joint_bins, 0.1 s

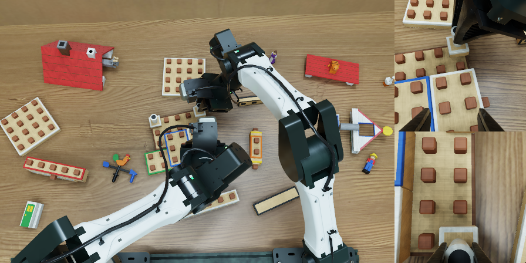R joints 24 133 109 -58 -30 -77, 408 13 69, -10 50 -86, 98 20 1, 17. L joints -56 88 54 -25 -39 -46, 284 16 140, 75 1 -66, 1 -100 0, 32. Camera 34 36 906, 34 -1 -94, -3 -100 0

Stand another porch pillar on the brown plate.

128 128 127 129 128 128 0 128 128 128 128 128 128 91
